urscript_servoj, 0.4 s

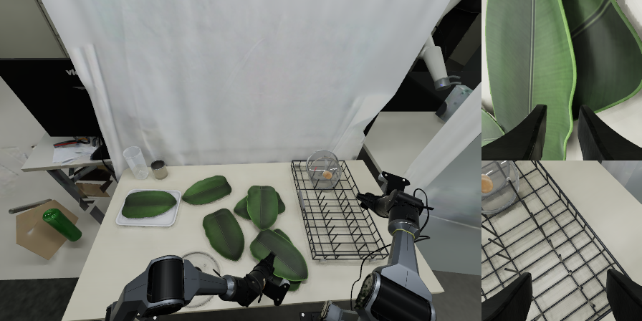R joints -36 79 -66 1 47 -2, 302 -497 274, 48 -30 -82, -53 -85 -1, 61. L joints -81 119 -65 73 27 -15, 177 -133 55, 48 -39 -78, -61 49 -62, 26. Camera -98 -7 913, 70 -3 -72, -2 -100 3
servoj([-0.6287, 1.3761, -1.1501, 0.0205, 0.8213, -0.0310]) # right
rq_move(98) # right
servoj([-1.4099, 2.0844, -1.1372, 1.2760, 0.4720, -0.2575]) # left
rq_move(188) # left

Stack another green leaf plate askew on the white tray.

rq_move(96) # right
servoj([-1.4147, 2.0979, -1.1417, 1.2884, 0.4794, -0.2736]) # left
